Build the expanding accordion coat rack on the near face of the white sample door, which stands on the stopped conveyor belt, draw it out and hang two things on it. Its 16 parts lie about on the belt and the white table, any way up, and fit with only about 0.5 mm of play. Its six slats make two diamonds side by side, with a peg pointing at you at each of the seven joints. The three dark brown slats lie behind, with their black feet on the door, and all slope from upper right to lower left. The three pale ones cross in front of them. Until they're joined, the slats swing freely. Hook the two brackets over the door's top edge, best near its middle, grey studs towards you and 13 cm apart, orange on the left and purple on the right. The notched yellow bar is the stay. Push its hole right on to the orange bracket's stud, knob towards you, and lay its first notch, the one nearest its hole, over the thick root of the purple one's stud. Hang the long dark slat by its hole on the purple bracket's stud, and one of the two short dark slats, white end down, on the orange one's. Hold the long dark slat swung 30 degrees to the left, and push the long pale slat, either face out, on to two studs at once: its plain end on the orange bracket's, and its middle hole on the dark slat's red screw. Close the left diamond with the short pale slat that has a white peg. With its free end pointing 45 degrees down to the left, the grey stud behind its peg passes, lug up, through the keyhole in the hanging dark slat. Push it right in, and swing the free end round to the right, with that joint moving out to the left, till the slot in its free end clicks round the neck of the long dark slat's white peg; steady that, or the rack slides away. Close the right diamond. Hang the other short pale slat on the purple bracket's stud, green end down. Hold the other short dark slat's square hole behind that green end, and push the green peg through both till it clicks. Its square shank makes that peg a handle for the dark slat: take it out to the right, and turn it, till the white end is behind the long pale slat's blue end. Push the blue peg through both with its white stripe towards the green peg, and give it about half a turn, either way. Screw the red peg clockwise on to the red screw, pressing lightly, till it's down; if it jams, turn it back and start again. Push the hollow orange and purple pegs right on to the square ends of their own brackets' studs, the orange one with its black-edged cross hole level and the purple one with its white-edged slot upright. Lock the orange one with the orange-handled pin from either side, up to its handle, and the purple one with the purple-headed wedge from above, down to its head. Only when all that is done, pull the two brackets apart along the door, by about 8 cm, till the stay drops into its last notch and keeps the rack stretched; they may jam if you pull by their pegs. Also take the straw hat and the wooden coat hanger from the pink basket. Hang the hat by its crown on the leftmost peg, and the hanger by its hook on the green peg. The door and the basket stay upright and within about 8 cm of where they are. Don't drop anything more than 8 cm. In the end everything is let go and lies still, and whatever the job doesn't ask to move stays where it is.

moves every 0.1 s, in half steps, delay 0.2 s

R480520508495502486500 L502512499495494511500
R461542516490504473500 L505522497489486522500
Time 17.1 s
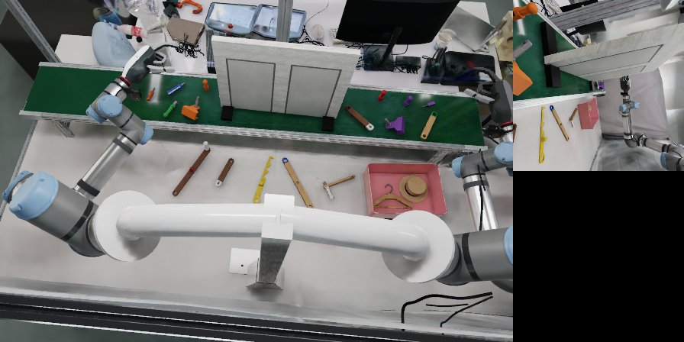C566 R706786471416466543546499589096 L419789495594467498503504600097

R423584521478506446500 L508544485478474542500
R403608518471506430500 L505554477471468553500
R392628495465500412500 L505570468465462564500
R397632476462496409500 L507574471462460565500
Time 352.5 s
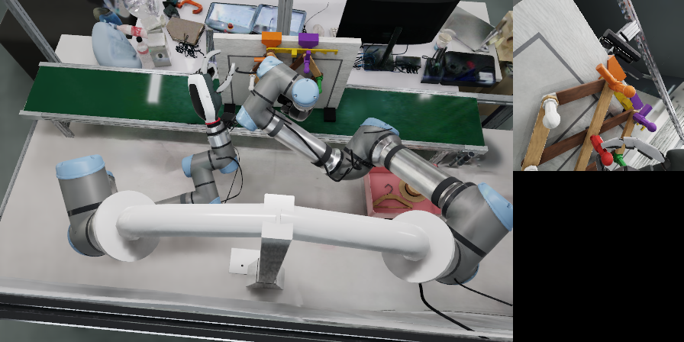C566 R528788465466512593527596497014 L476738453567444550426445538050

R505504503502500572492 L500500500500500500505
R505504503502500572492 L500500500500500500505
R505502503502502572492 L500500500500500500505
R505502503502502572492 L500500500500500500505
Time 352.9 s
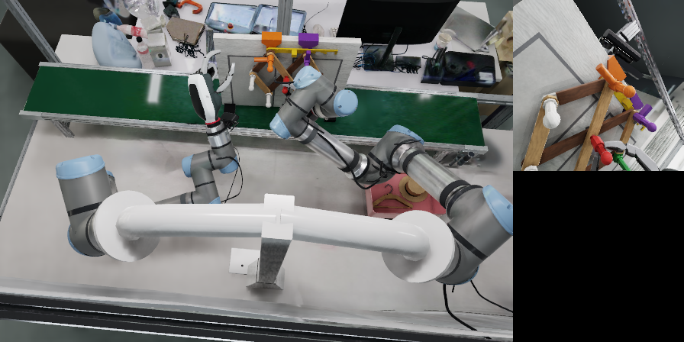C566 R528788465464494593481598499014 L476738453567444550426445538050

R505504503502500572492 L500500500500500500505
R506506501502500572492 L500500500500500500505
R506506501502500572492 L500500500500500500505
R504506501500502572492 L500500500500500500505
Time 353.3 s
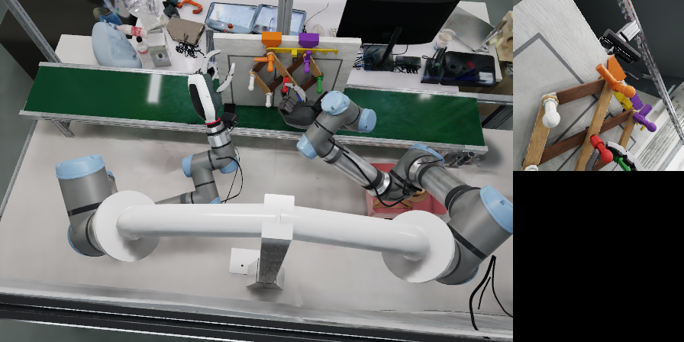C566 R529787466470477593439579500014 L476738453567444550426445538050

R502506500500500572492
R502506500500500572492
R502506499502500572492
R500508498502500572492
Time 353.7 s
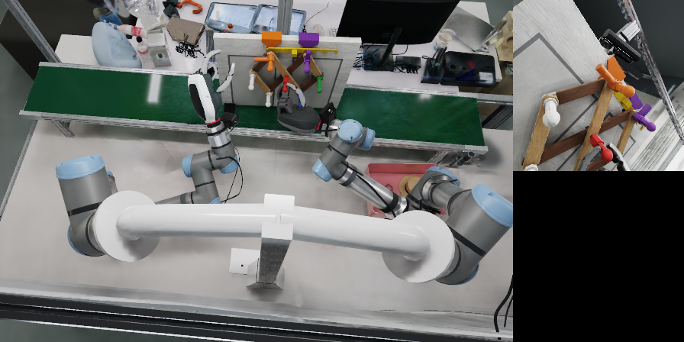C566 R529787466484465592410544501013 L476738453567444550426445538050

R500508498502500572492
R500508500500498572492
R500508498500498572492
R500508498502498572492
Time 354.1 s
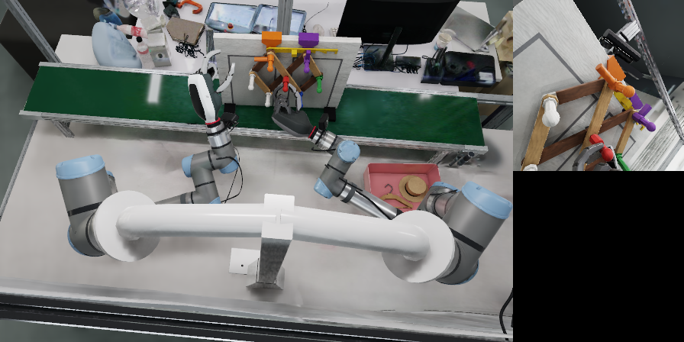C566 R529787466501460592400500501013 L476738453567444550426445538050

R500508498502500572492
R498506500502500572492
R498506500500498572492
R496504499502498572492
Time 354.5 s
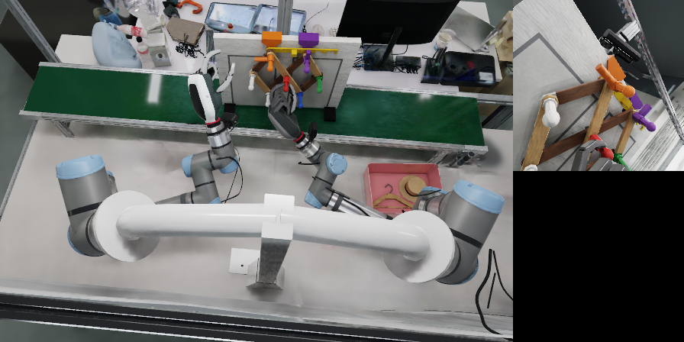C566 R530787466519464591411455500013 L476738453567444550426445538050

R496504499502498572492
R496504499502500572492
R498504500502500572492
R496504499501500574492
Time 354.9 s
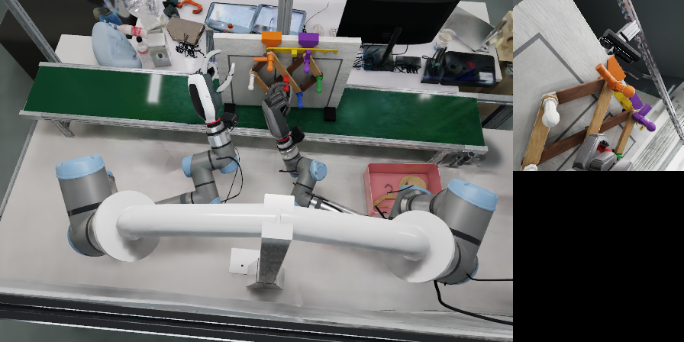C566 R530788467532474591440420499013 L476738453567444550426445538050

R496504499502498572492
R496504499502498572492
R496504499502498572492
R494502499502500572492
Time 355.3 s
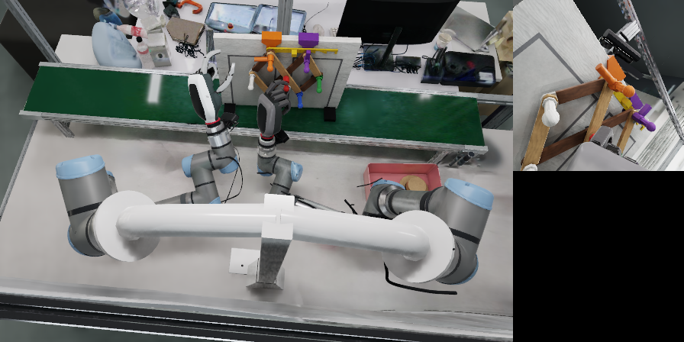C566 R530788467540490591481402497013 L476738453567444550426445538050

R494502499502500570492
R494502499501500556492
R496504499501498541492
R496502499499498520492
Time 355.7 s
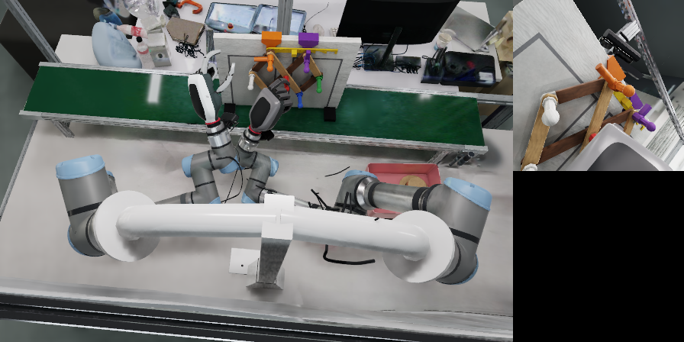C566 R530788467541507591525403496013 L476738453567444550426445538050

R494502499498498508492
R495502497
R497502497
R499504498
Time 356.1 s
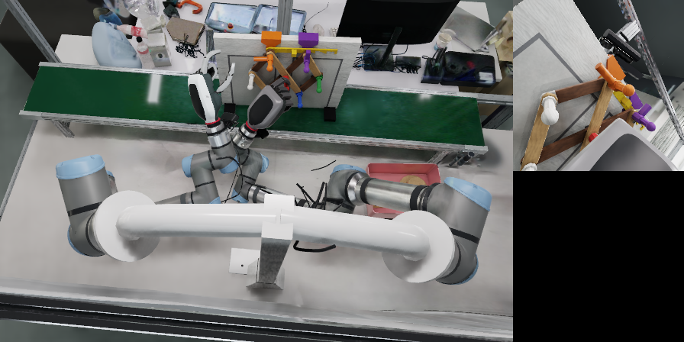C566 R530788467540511591533406496013 L476738453567444550426445538050

R499504498
R499504498
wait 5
R500502500500500500540
R500502500500500500540
R500500500500500500531
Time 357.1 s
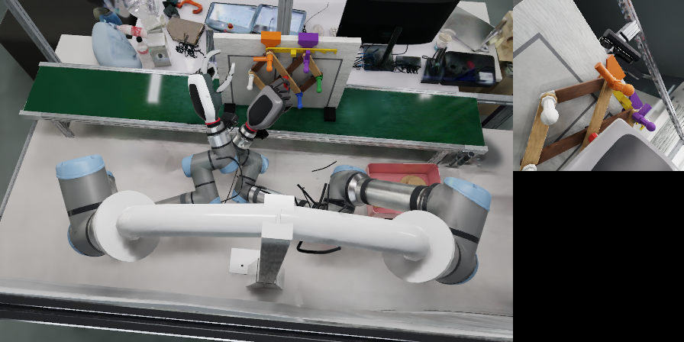C566 R529788467540511591533406497016 L476738453567444550426445538050

R500496500500502500511
R500496500500502500507
R502498500500502500505
R501496502
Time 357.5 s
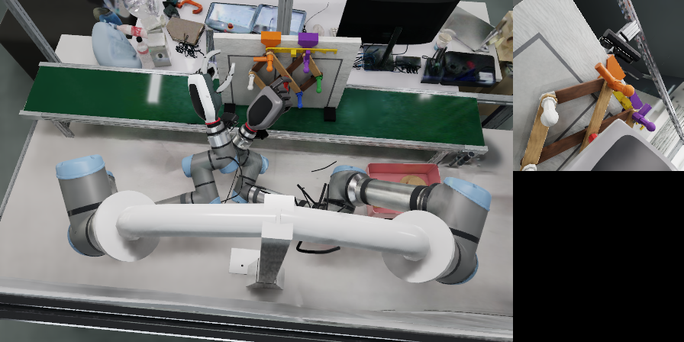C566 R529789467540511591533406497044 L476738453567444550426445538050

hold
hold
R500498500500500498500
R500498500500500484500
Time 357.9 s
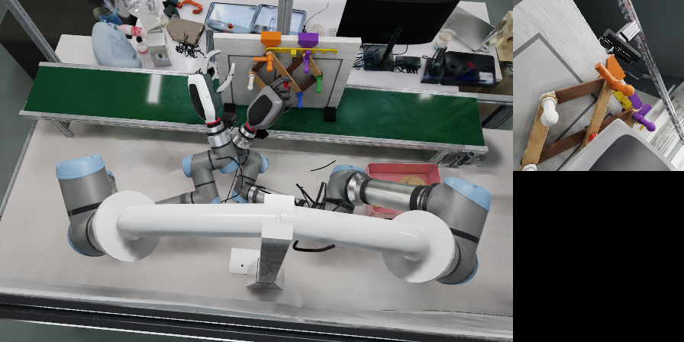C566 R530789467540511591533406497044 L476738453567444550426445538050

R500498500500500467500
R502502499499500444500
R502502499498500432500
R504504499498500421500
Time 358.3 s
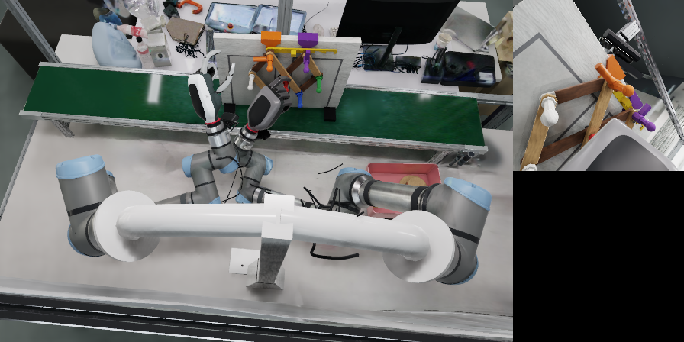C566 R529788467541504591516401497044 L476738453567444550426445538050

R504504501496500419500
R501504502497500415500
R500502500496500413500
R500504502497500409500
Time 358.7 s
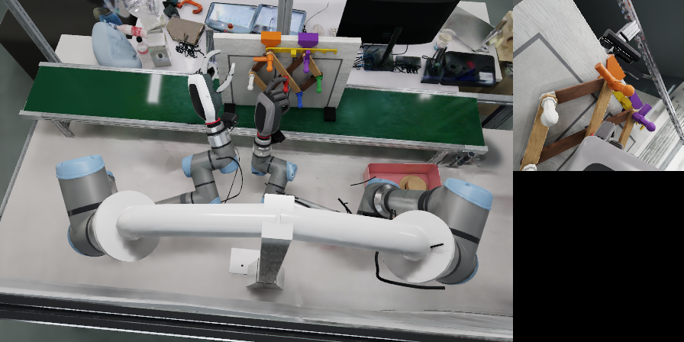C566 R529787467538485591466406499044 L476738453567444550426445538050

R502502500497500407500
R501504502498500403500
R502504500496502403500
R500506502496502403500
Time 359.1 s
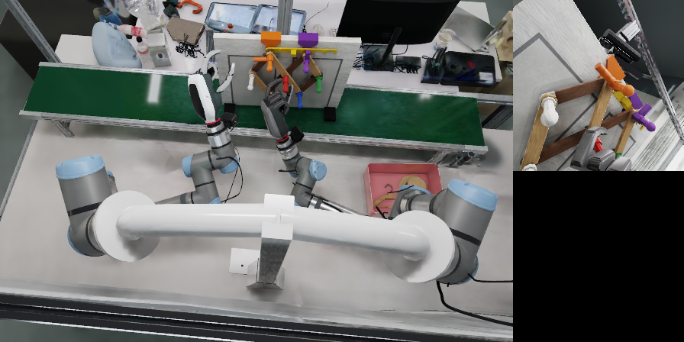C566 R529787467524468591420440500044 L476738453567444550426445538050

R500504500496502403500
R501506502498502403500
R502504500498502405500
R501504502497502407500
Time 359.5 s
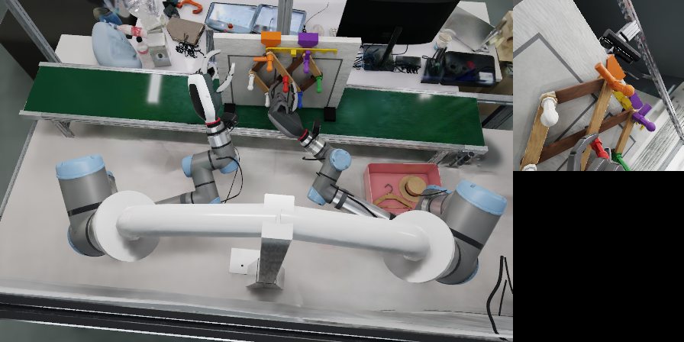C566 R528787467503461592400497502044 L476738453567444550426445538050

R500500500497502409500
R501500502499502409500
R500500502499502409500
R500498502499500409500
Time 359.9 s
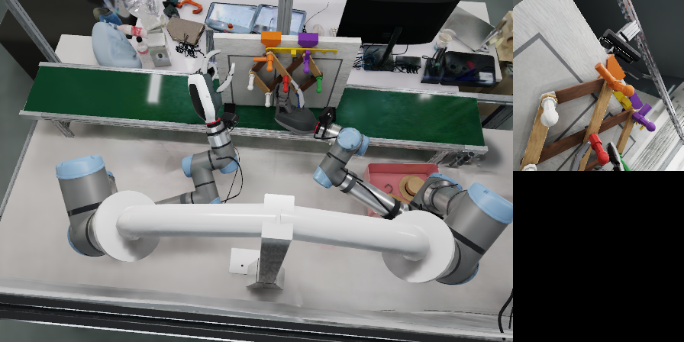C566 R529788467483468593415553503044 L476738453567444550426445538050

R498500500497500409500
R499496498496500427500
R497496497499500444500
R500498498500500473500
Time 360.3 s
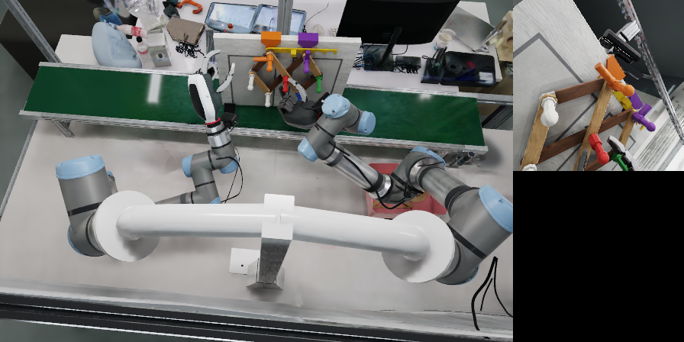C566 R529788467469483594456590501044 L476738453567444550426445538050

R500500500501500488500
hold
hold
hold
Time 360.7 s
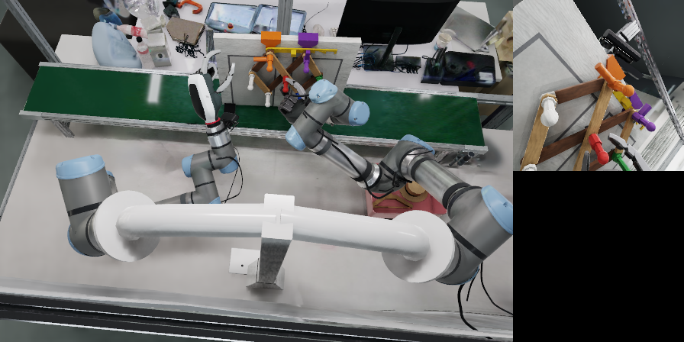C566 R529788467467487594467594501045 L476738453567444550426445538050

hold
R500502502500500500460
R500502502500500500460
R500500500500500500478
R500500500500500500493
R500500500500500500493
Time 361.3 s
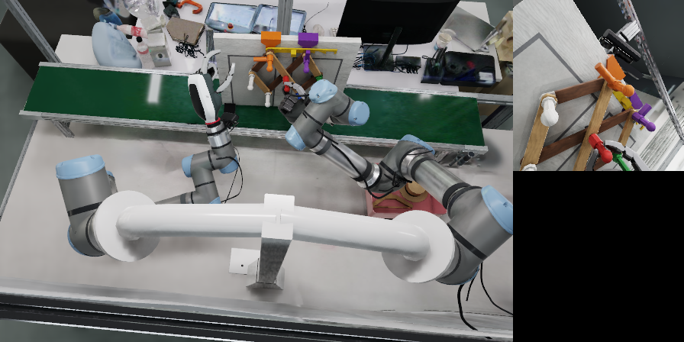C566 R529788467467487594467594502012 L476738453567444550426445538050

R500500500500500500493
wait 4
R500502500500500510493
R500502502501500521493
R500502502502500544493
R500502502501500558493
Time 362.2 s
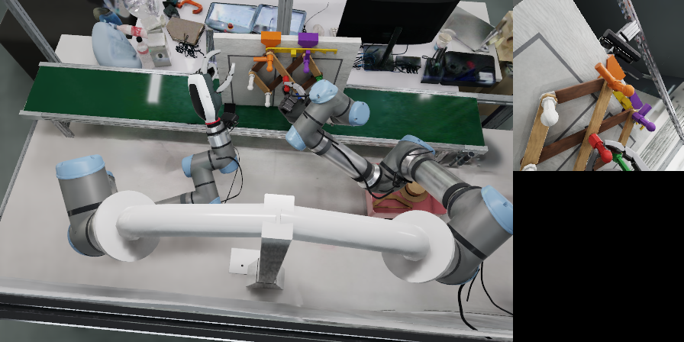C566 R529788467468485594462592502012 L476738453567444550426445538051

R502502500500500570493
R502502500500500570494
R502502499502500570494
R502502500502500570494
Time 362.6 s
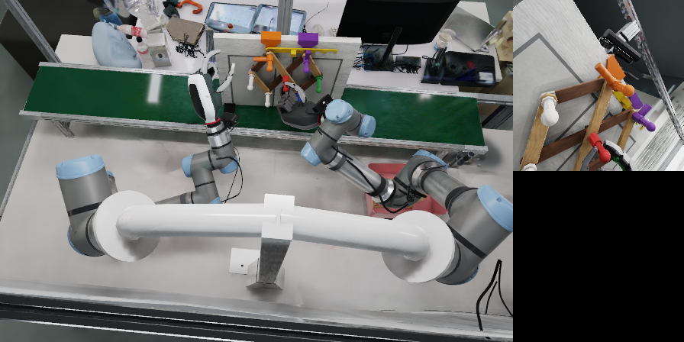C566 R529788467476473593429571503012 L476738453567444550426445538051

R502502499502498570494
R502502500500498570494
R502502500500500570494
R502502500500500570494
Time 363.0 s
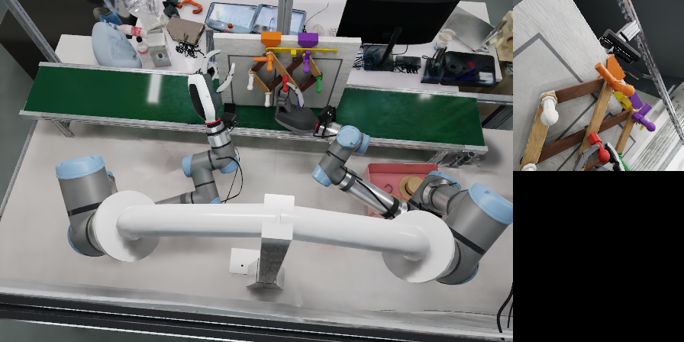C566 R529787467490464593406534503012 L476738453567444550426445538051

R502504500502500570494
R502504500502500570494
R502504500502500570494
R502506500501500568494
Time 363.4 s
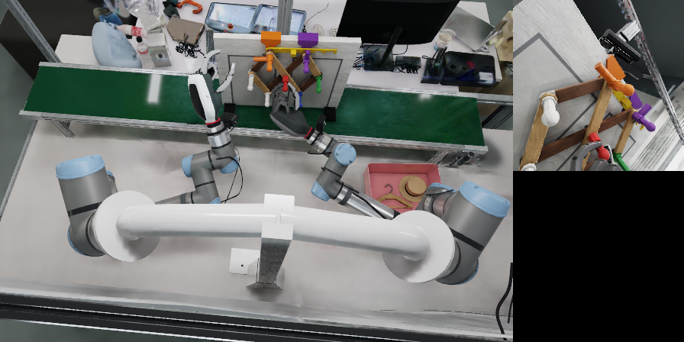C566 R529787467507462592401489503012 L476738453567444550426445538051

R500506500501498568494
R500508502500498570494
R498508500502498570495
R496510499500500570500
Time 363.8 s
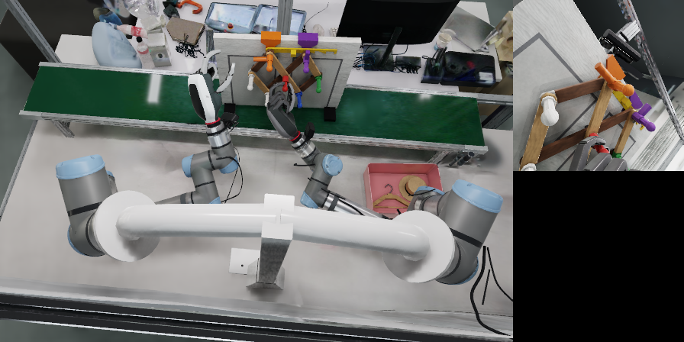C566 R530787468522467592415448502009 L476738453567444550426445538051

R496510499501500568500
R494508501501498568500
R496508501501498568500
R494508501501498568500
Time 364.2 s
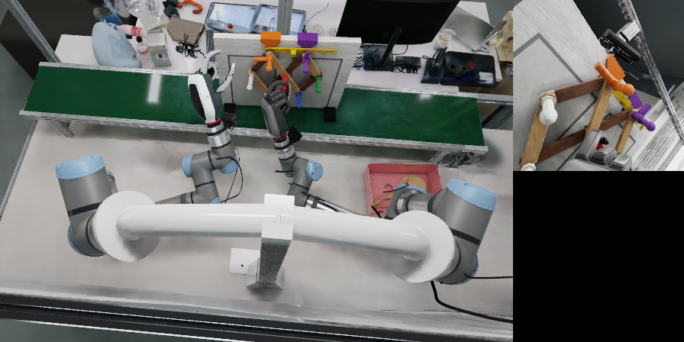C566 R530787468534479591446416501006 L476738453567444550426445538051

R494508499500500553500
R494506499501500539500
R497506497500500518500
R496504499498500508500
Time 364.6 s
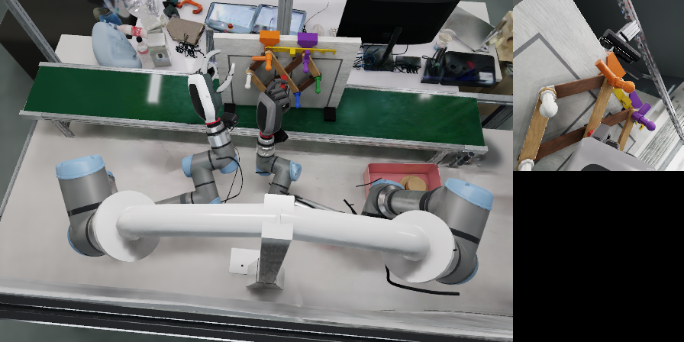C566 R530788468539491591478402500001 L476738453567444550426445538051

R496504499
R496504499
R498504500
R498504500
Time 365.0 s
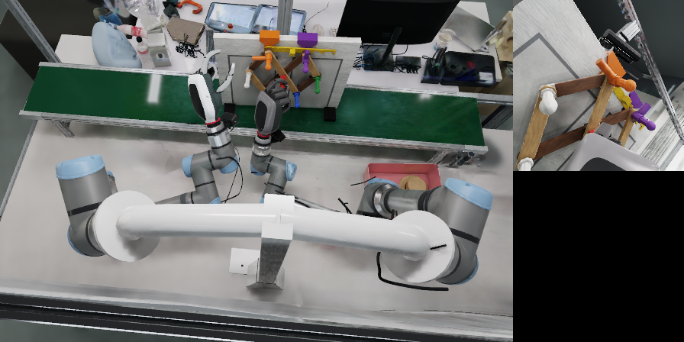C566 R530788468540493592482402500001 L476738453567444550426445538051

R498504500
R498504500
R498504500
R498504500
R498504500
R498504500
R498504500
R498504500500500500540
R498504500500500500540
R498504500500500500540
R500498498500500500524
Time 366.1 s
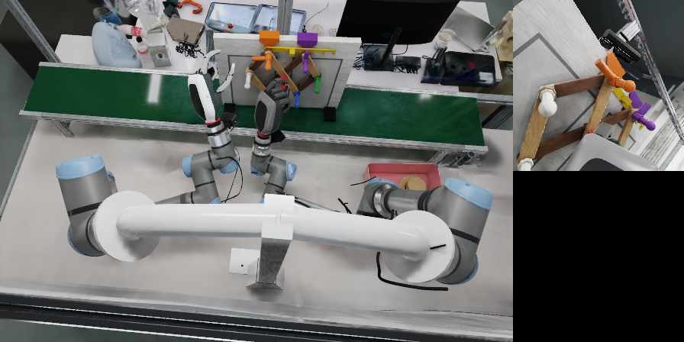C566 R529789468540493592482402500030 L476738453567444550426445538051

R500498500500500500514
R500498500500500500506
hold
hold
